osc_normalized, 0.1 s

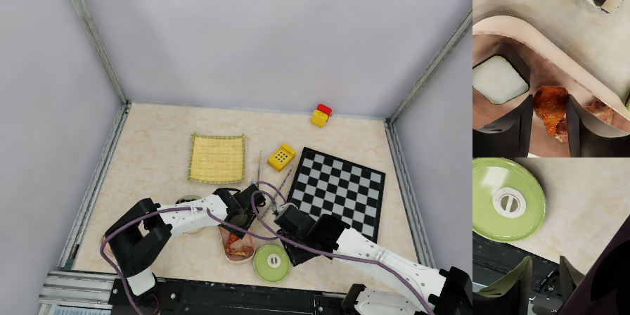R 126 -134 94, 19 11 -98, 51 -86 0, 28. L 205 44 28, 19 -19 -96, -50 -86 7, 34. Camera -81 45 943, 53 2 -85, 8 -100 2

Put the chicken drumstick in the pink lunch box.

[0.000, 0.000, 0.000, 0.000, 0.000, 0.000, 0.38, 0.000, 0.003, 0.000, -0.002, -0.002, 0.004, 1.00]
